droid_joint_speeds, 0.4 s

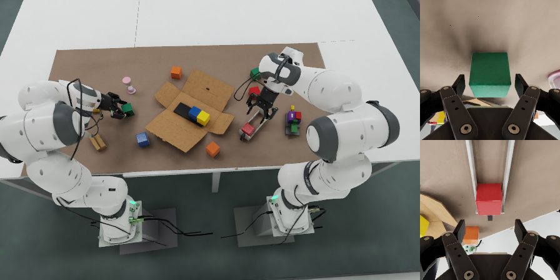R joints -14 -9 19 -138 29 103 36, 349 -254 105, -40 38 -83, -69 -72 0, 74. L joints -7 0 12 -144 -57 133 -54, 473 379 34, 18 -59 -79, 96 30 0, 74. Camera -234 -6 1111, 43 -3 -90, -5 -100 1

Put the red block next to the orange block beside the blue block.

[0.04, 0.11, 0.05, -0.15, 0.04, 0.27, -0.05, 0.16, 0.00, 0.00, 0.00, 0.00, 0.00, 0.00, 0.00, 0.16]
